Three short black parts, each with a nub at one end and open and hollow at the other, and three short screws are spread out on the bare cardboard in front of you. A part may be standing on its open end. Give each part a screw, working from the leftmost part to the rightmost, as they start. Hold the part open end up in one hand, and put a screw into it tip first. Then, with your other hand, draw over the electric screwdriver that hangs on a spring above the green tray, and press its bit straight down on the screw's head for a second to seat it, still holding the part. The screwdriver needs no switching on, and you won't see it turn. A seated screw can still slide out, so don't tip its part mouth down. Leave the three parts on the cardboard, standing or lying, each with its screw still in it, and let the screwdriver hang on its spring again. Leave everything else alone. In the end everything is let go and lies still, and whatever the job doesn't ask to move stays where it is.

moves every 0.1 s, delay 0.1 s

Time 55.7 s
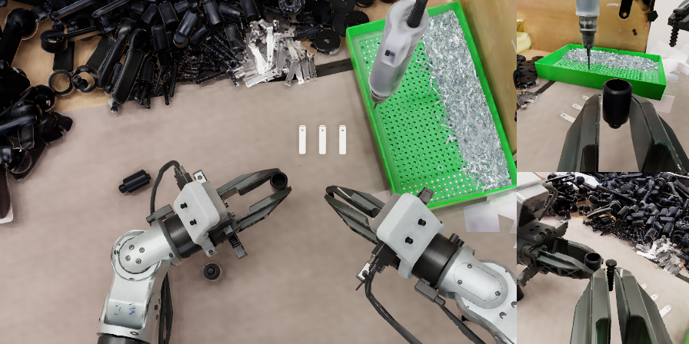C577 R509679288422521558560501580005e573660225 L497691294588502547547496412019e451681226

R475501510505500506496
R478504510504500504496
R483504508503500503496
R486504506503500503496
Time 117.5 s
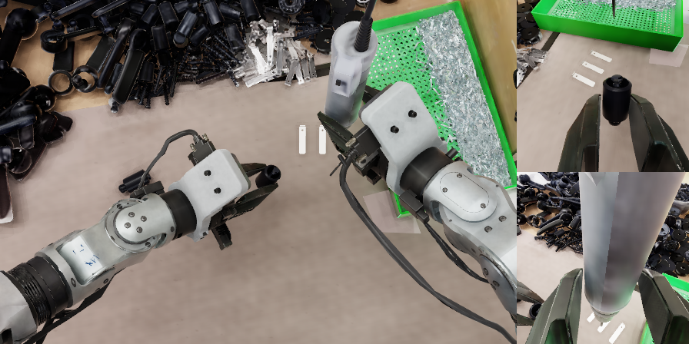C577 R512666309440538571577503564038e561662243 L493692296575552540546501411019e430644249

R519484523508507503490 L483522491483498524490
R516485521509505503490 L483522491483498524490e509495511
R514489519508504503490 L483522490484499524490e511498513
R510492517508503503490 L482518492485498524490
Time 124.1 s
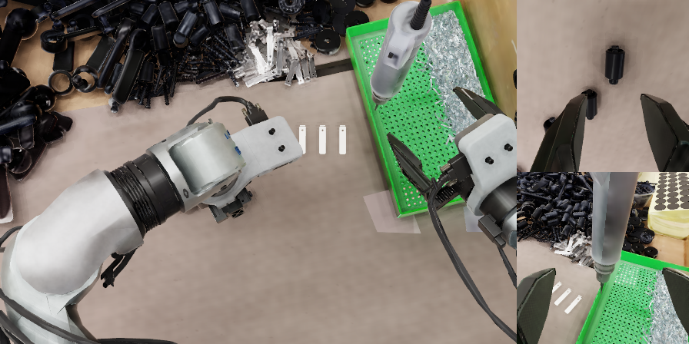C577 R533672307447529580583500555078e570664227 L480696292502600501548500412040e455631266

R503504498 L504495502
R503505498 L504495502
R503505498 L504495502
R502503499 L503496502
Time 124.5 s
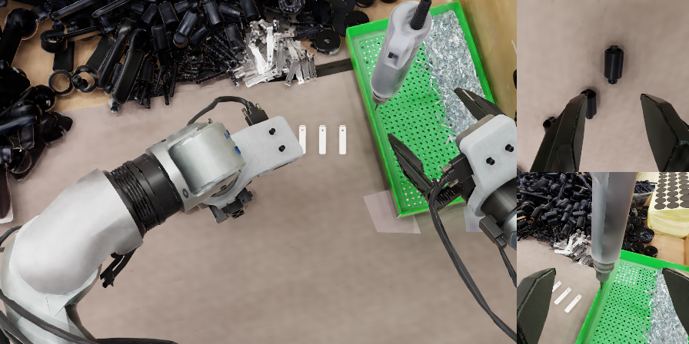C577 R533672307447529580583501555078e570664226 L481696292502600501548500412040e455631266

R502502499 L502497501
R501501500
hold
hold
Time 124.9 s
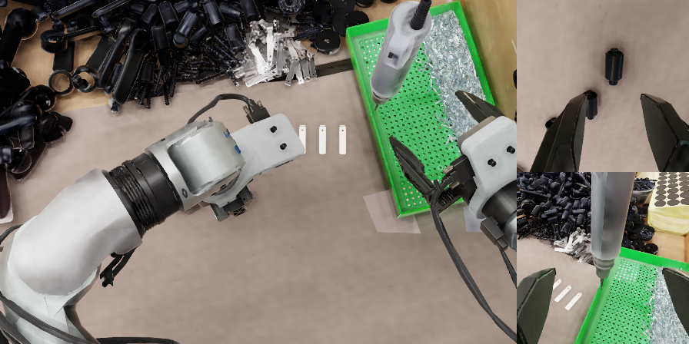C577 R534673306447530579583501555078e570664226 L481695292503600502548500412040e455631266

hold
hold
hold
hold
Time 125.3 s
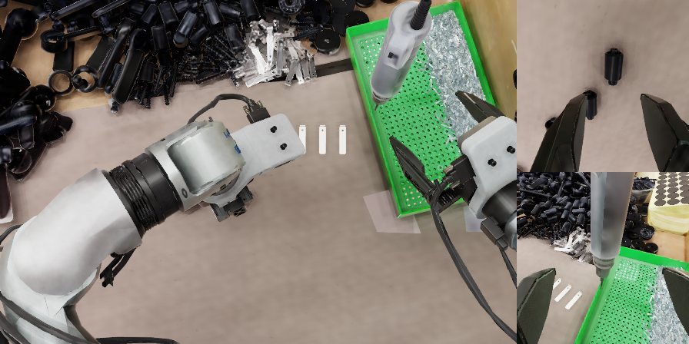C577 R534673306447530579584501555078e570664226 L481695292503600502548500412040e455631266

hold
hold
hold
hold
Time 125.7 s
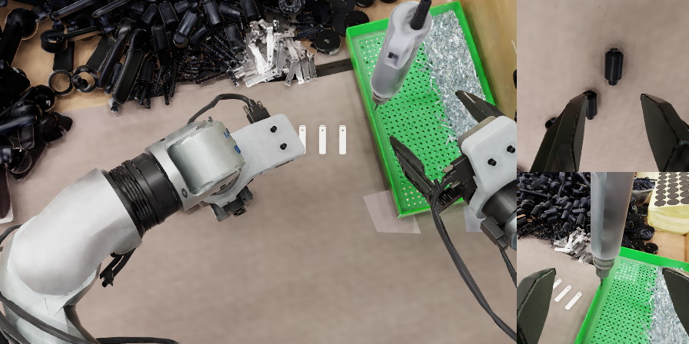C577 R534673306447530579583501555078e570664226 L481695292503600502548500412040e455631266

hold
hold
hold
hold
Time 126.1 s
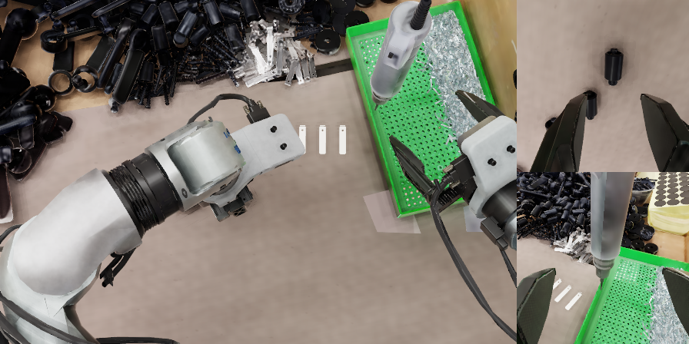C577 R534673306447530579583501555078e570664226 L481695292503600502548500412040e455631266

done
